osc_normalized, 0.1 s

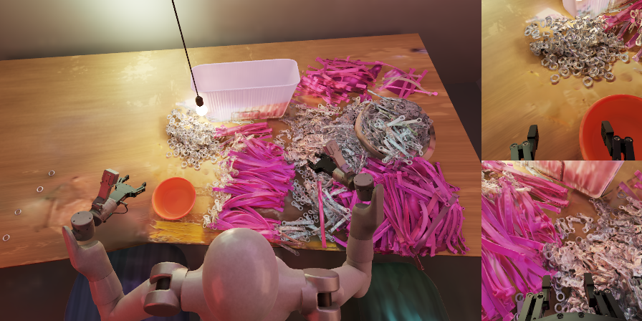R 486 -281 218, 65 45 -61, 62 -78 9, 37. L 360 438 230, 78 -26 -57, -34 -94 -4, 70. Camera 55 3 1198, 39 2 -92, 3 -100 -1

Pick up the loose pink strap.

[0.011, 0.007, -0.012, -0.097, 0.034, 0.108, -0.01, 0.000, 0.000, 0.000, 0.000, 0.000, 0.000, -1.00]
